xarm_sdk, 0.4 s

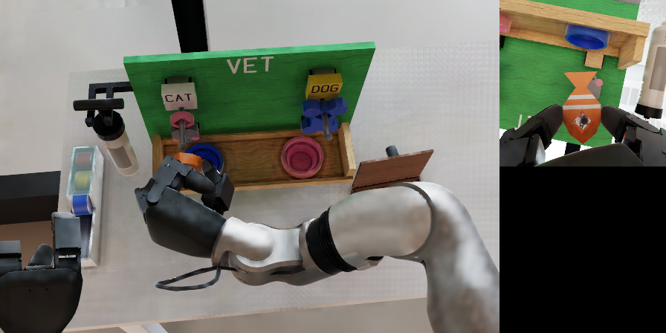R 335 107 195, 95 -10 -29, 4 98 -19, 37, tips -12 60 129, -14 106 127, -47 42 59. L 268 267 185, 89 15 -43, 44 -52 73, 46, tips 10 56 126, 10 110 133, 45 42 55. Camera 51 56 776, 43 -4 -90, -10 -100 0
right.set_servo_cartesian([334.9, 106.8, 195.2, -146.9, 69.5, -151.0])
right.set_gripper_position(330)
right.move_thumb(-12.5, 60.2, 129.1)
right.move_index(-13.8, 105.8, 126.7)
right.move_middle(-47.5, 42.1, 59.2)
left.set_servo_cartesian([268.5, 267.0, 185.4, 120.2, -31.9, 82.5])
left.set_gripper_position(406)
left.move_thumb(9.5, 55.8, 125.9)
left.move_index(9.9, 110.2, 133.0)
left.move_middle(45.1, 41.8, 55.5)

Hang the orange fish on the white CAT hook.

right.set_servo_cartesian([341.3, 107.6, 195.9, -146.1, 69.8, -150.3])
right.set_gripper_position(149)
right.move_index(-13.9, 106.1, 126.8)
right.move_middle(-47.5, 42.1, 59.1)
left.set_servo_cartesian([268.5, 267.1, 185.5, 120.2, -31.9, 82.5])
left.set_gripper_position(458)
left.move_thumb(9.4, 56.4, 125.8)
left.move_index(9.8, 109.4, 132.9)
